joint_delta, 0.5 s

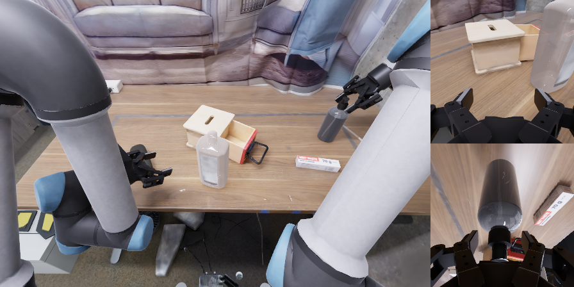R joints -219 -56 73 -79 -63 41, 616 -438 167, -4 62 -78, -100 -5 1, 60. L joints -186 -51 153 -250 -125 20, 406 200 97, 63 -64 -44, -71 -70 -1, 84. Camera 5 22 601, 69 1 -72, 0 -100 -1

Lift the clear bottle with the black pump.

R501497500500501500496 L501500503501499500501
